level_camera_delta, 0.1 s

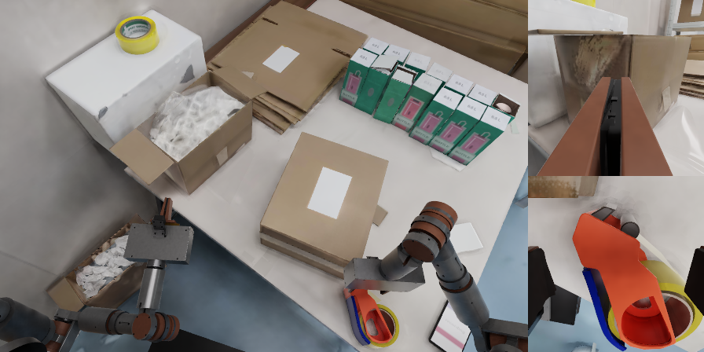R 256 823 156, -4 100 -4, 100 4 -5, 72. L -239 764 348, 5 -6 100, 100 1 -5, 0. Camera 1678, 1 87 49, 100 -1 0

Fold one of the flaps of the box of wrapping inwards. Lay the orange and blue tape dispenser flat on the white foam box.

R501501500499500499500 L500500500500500500500
